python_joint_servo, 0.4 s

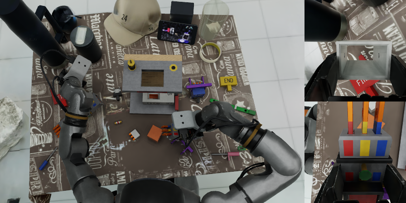R joints -82 -75 75 -21 54 30 60, 216 -74 124, -18 50 -85, 98 14 -12, 44. L joints -60 45 -25 26 17 69 -42, 417 304 98, 58 30 -76, -29 -79 -54, 53. Camera 103 1 873, 27 2 -96, 1 -100 -2
right.servo_j([-1.436, -1.316, 1.306, -0.364, 0.942, 0.529, 1.049])
right.gripper.move(0.044)
left.servo_j([-1.053, 0.780, -0.442, 0.454, 0.303, 1.203, -0.740])
left.gripper.move(0.053)

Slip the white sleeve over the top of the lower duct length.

right.gripper.move(0.000)
left.servo_j([-0.840, 0.931, -0.541, -0.076, 0.558, 1.063, -0.445])
left.gripper.move(0.012)
